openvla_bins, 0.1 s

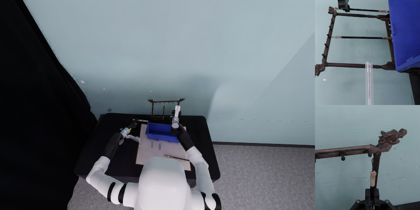R 187 41 1284, 18 -61 77, 98 16 -11, 6. L -187 148 1271, 58 -55 60, -3 72 69, 15. Camera 1262, 2 -66 -75

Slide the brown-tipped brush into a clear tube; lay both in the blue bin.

127 131 118 133 108 144 0 128 128 128 128 128 128 0
